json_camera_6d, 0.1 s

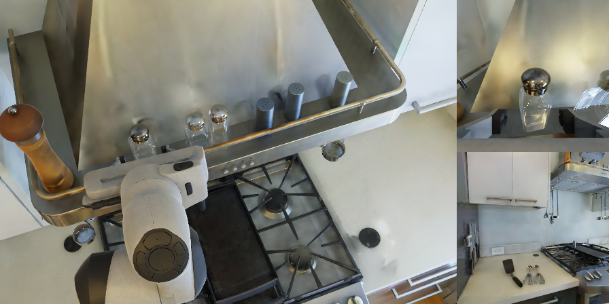R -148 9 827, -23 -43 87, 96 -24 14, 65. Camera 1566, -1 -53 -85
{"arm": {"position": [-0.148, 0.009, 0.827], "rotation": [-0.150, -0.870, -0.471, 0.961, -0.239, 0.137], "gripper": 0.065}}

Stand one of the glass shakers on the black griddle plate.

{"arm": {"position": [-0.151, -0.009, 0.837], "rotation": [-0.141, -0.866, -0.480, 0.963, -0.233, 0.137], "gripper": 0.066}}
